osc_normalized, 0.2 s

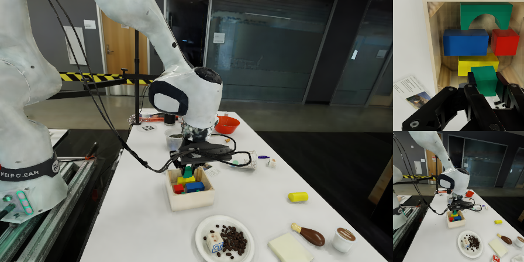R 438 24 77, -5 25 -97, -99 -14 1, 30. Camera 351 -505 463, 18 90 -40, 98 -16 9

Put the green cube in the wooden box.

[0.007, 0.004, -0.047, 0.000, 0.000, 0.000, 1.00]
